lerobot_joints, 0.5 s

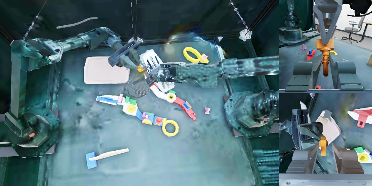R joints -11 3 15 -38 40 -25, 170 -16 190, 50 47 -73, -60 -42 -68, 30. L joints 48 41 -8 -81 94 -62, 198 6 169, -79 -61 -8, -62 78 8, 13. Camera -168 27 795, 37 -3 -93, -9 -100 -1
{"right_j1.pos": -10.9, "right_j2.pos": 3.3, "right_j3.pos": 15.0, "right_j4.pos": -38.4, "right_j5.pos": 40.3, "right_j6.pos": -24.7, "right_grip.pos": 54, "left_j1.pos": 48.4, "left_j2.pos": 40.5, "left_j3.pos": -8.4, "left_j4.pos": -81.4, "left_j5.pos": 94.4, "left_j6.pos": -62.3, "left_grip.pos": 24}

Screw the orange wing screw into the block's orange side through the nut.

{"right_j1.pos": -10.8, "right_j2.pos": 3.2, "right_j3.pos": 14.4, "right_j4.pos": -38.0, "right_j5.pos": 40.9, "right_j6.pos": -25.4, "right_grip.pos": 0, "left_j1.pos": 48.4, "left_j2.pos": 40.6, "left_j3.pos": -8.4, "left_j4.pos": -81.4, "left_j5.pos": 94.4, "left_j6.pos": -62.2, "left_grip.pos": 0}
